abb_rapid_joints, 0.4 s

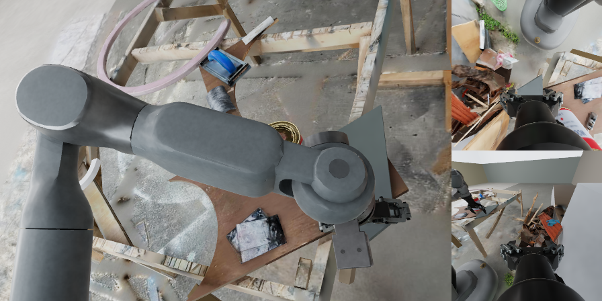R joints -124 38 109 93 42 -22 -74, 301 -564 144, 70 39 -59, 48 -88 -1, 101. L joints 125 73 -90 -107 -12 22 65, 424 28 24, 19 11 -98, -48 88 0, 101. Camera 207 -182 706, 30 63 -71, 47 -75 -46
T_ROB_R: MoveAbsJ [-124.5,37.6,108.5,93.0,42.2,-22.3,-73.5], vmax, fine, tool0;
T_ROB_R: g_MoveTo 101.0;
T_ROB_L: MoveAbsJ [125.5,72.5,-90.3,-106.6,-12.1,22.3,65.2], vmax, fine, tool0;
T_ROB_L: g_MoveTo 101.0;

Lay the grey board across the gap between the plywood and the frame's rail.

T_ROB_L: MoveAbsJ [127.2,72.5,-88.8,-105.2,-10.7,21.6,63.6], vmax, fine, tool0;
